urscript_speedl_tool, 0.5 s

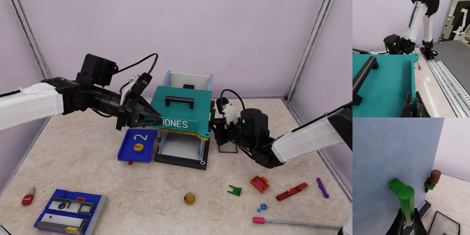R 130 529 596, -53 26 81, 84 0 55, 14. L -45 371 431, 95 27 -17, -17 -4 -99, 6. Camera 664, 0 65 76, 100 0 0

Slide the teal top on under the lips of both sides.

speedl(in_tool([0.000, 0.000, 0.001, 0.00, 0.00, 0.00]), a=5) # right
rq_move(255) # right
speedl(in_tool([-0.001, -0.005, -0.004, 0.03, 0.00, 0.02]), a=5) # left
rq_move(218) # left
